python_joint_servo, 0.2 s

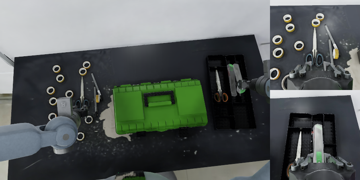R joints -104 -53 4 102 141 3 -11, 421 -507 80, 37 -2 -93, -6 -100 0, 28. L joints 140 35 -75 -130 -127 -5 -57, 392 189 68, 47 -2 -88, -4 -100 0, 34. Camera 145 -18 1014, 30 -3 -95, -11 -99 0
right.servo_j([-1.823, -0.919, 0.072, 1.779, 2.454, 0.056, -0.193])
right.gripper.move(0.028)
left.servo_j([2.446, 0.611, -1.309, -2.275, -2.218, -0.096, -0.995])
left.gripper.move(0.034)

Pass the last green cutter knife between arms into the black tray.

right.gripper.move(0.000)
left.servo_j([2.451, 0.602, -1.305, -2.283, -2.217, -0.117, -1.009])
